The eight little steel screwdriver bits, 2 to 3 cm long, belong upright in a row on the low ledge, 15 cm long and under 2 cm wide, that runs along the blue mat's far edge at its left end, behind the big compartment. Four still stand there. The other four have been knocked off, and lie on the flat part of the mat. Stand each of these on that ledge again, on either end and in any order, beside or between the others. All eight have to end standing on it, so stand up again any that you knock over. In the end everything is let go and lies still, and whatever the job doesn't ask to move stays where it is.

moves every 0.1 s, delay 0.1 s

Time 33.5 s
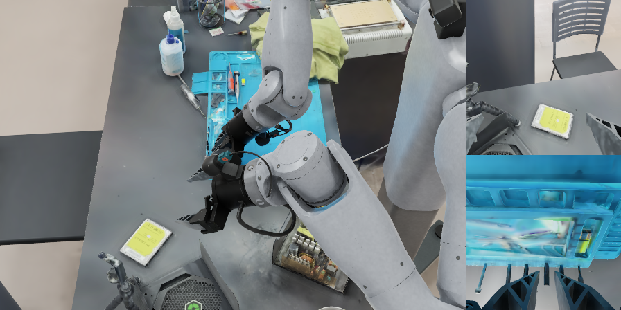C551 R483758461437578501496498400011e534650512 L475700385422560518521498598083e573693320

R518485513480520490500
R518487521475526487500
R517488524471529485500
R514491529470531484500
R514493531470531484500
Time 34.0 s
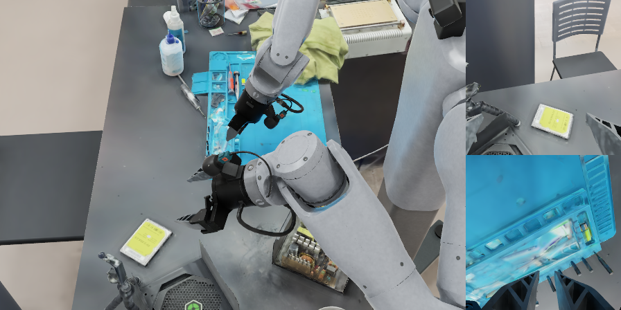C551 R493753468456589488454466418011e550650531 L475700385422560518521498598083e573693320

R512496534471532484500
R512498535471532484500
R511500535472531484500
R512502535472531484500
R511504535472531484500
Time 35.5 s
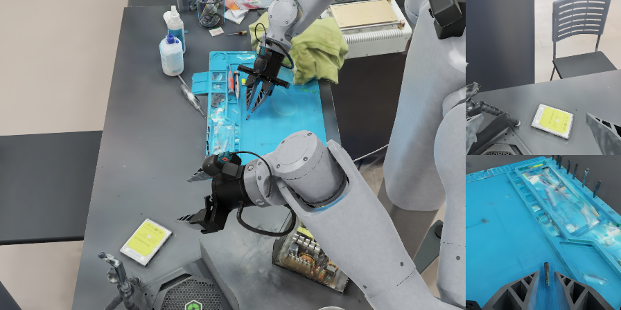C551 R506759496461564434414500550011e581660545 L475700385422560518521498598083e573693320

hold
R500502500500498500500
R499504499500496500500
R499505499500496500500
R499505498500496500500
R500506498500497499500
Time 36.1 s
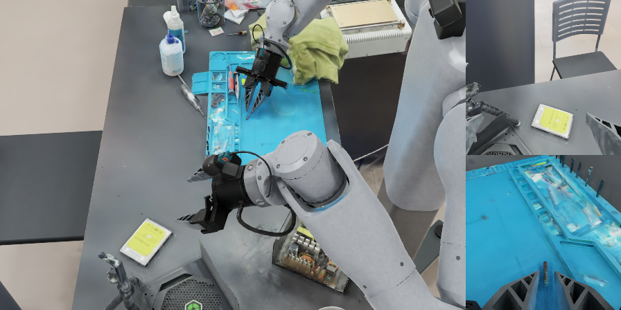C551 R505761496464564432412499547011e578660545 L475700385422560518521498598083e573693320

R499505498500497500500
R500504499
R501504499
R501503499
R500502499
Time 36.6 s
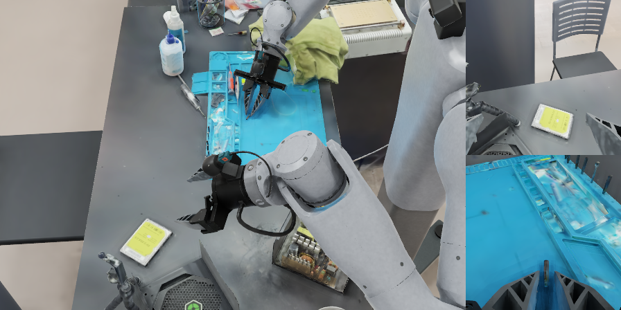C551 R505763495466564431410500544011e575661544 L475700385422560518521498598083e573693320

R499502499
hold
R500502500
R500502500
R500500500
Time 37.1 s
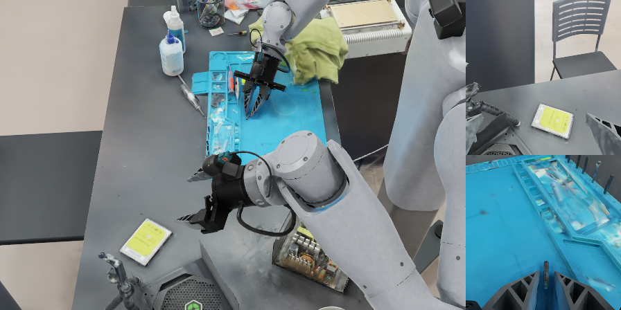C551 R505763495466564431410499544011e575662544 L475700385422560518521498598083e573693320

hold
hold
hold
R500500500500500500490
R500500500500500500490
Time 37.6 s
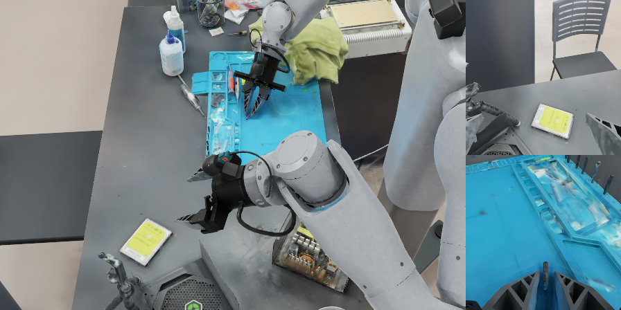C551 R505763495466564431410499544007e575662544 L475700385422560518521498598083e573693320

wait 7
R500499500
R500497500
R500493500505495503498
R499489500509490506498
R493482498515484512498
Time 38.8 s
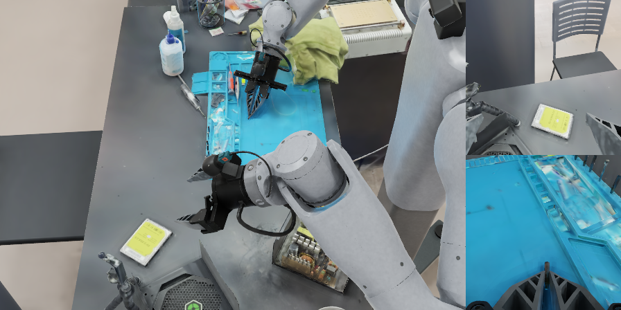C551 R506762495469567433408496539003e576660544 L475700385422560518521498598083e573693320

R491480497521479515498
R485477492524476518498
R483477490525474519498
R481480487526472519498
R481484486526472518498
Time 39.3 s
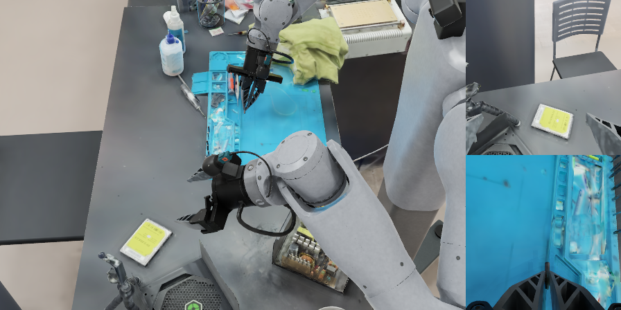C551 R502755494473584454408464489003e578656545 L475700385422560518521498598083e573693320

R480488484526472517498
R481491484527471517498
R481495484527471517498
R482498483527471517498
R483502485527471517498
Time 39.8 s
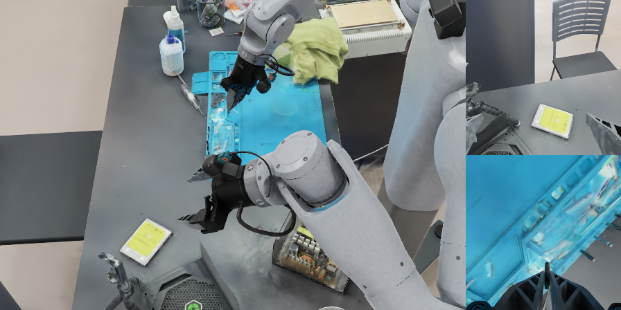C551 R492752489460590483443461428003e568653542 L475700385422560518521498598083e573693320

R484504485527471516498
R485508488525474514498
R486510489523476513498
R491512494517482509498
R494512497512488506498e485506489
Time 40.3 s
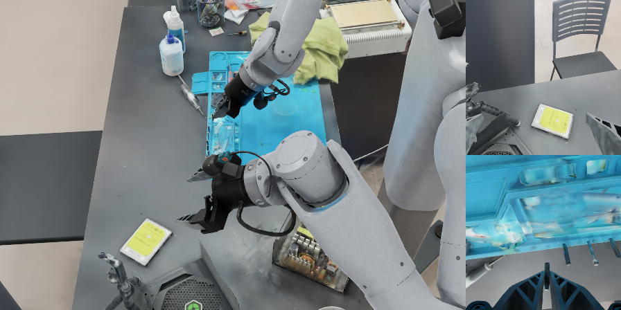C551 R483754485440580499490491401003e554651534 L475700385422560518521498598083e573693320

R496509499506494503498
R499507499
R498503500
hold
hold
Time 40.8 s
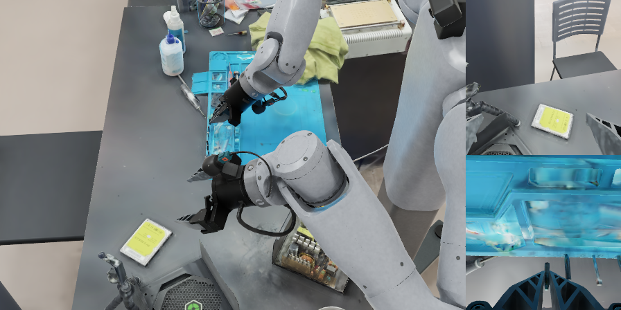C551 R481757485437577500498499400003e550653532 L475700385422560518521498598083e573693320

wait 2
R500502499
R500504499
R500504500500501499498
R499503500
R499503500
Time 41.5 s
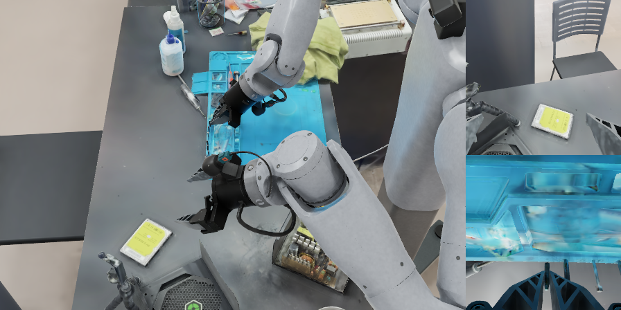C551 R481758484437578500498499400003e549653531 L475700385422560518521498598083e573693320

R501503501
R501502500
R500502500
hold
R500502500
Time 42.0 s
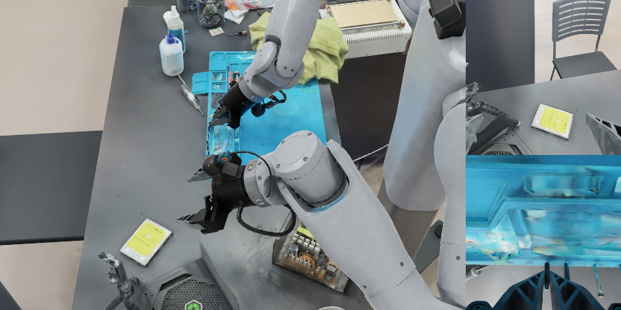C551 R481759484437578501498499400003e549654531 L475700385422560518521498598083e573693320

hold
R500501500
R501502500
R501502500
R500500500
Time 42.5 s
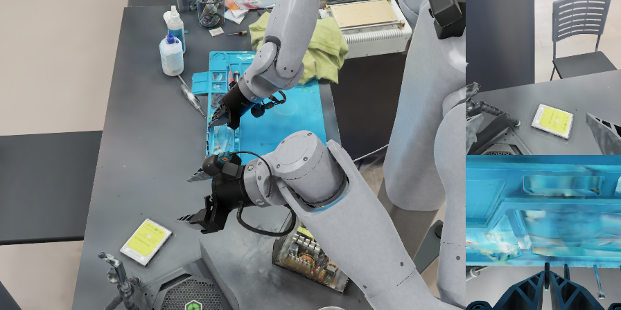C551 R481759484437578501498499400003e549654530 L475700385422560518521498598083e573693320

hold
hold
hold
R500500500500500500514
R500500500500500500508
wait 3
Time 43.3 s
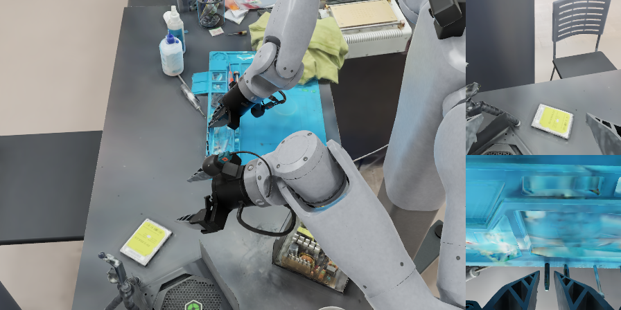C551 R481759484437578501498499400010e549654531 L475700385422560518521498598083e573693320

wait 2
R503497500
R506495500
R513487499
R519481498
R524475490500500500535
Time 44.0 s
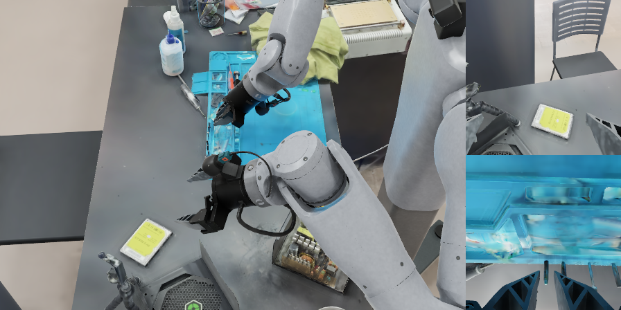C551 R484756484437578501498499400010e551652532 L475700385422560518521498598083e573693320

R525471485500500500535
R521473480499500501523
R516477480499500501505
R509485484
R504490488
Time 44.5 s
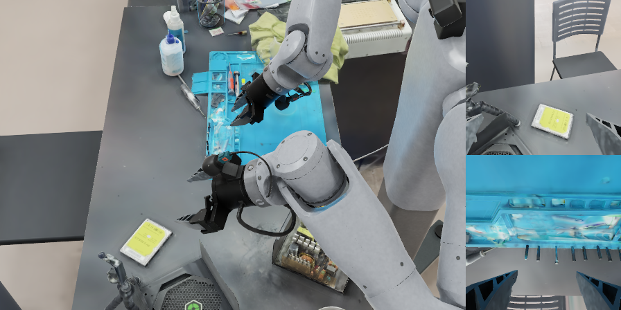C551 R495745476437578501498499400045e554648535 L475700385422560518521498598083e573693320

R502495495
R501497497
hold
hold
hold
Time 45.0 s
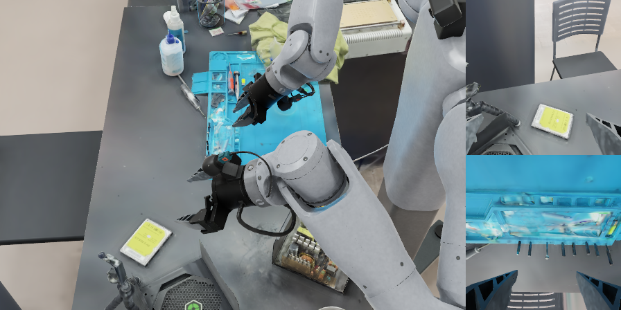C551 R495743474437578501498499400045e554648534 L475700385422560518521498598083e573693320

hold
hold
hold
hold
hold
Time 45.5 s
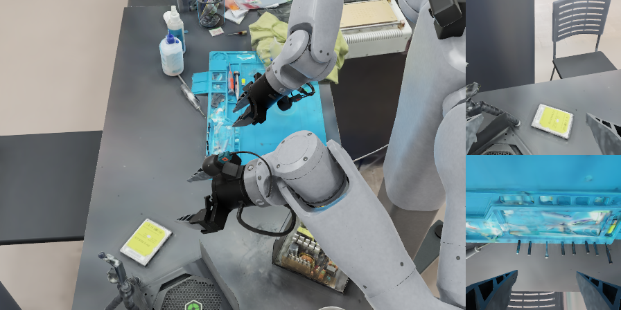C551 R495743474437578501498499400045e554648534 L475700385422560518521498598083e573693320

hold
hold
hold
hold
hold
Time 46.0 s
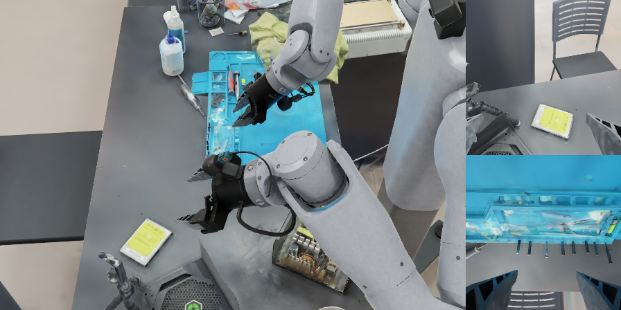C551 R495743474437578501498499400045e554648534 L475700385422560518521498598083e573693320

done
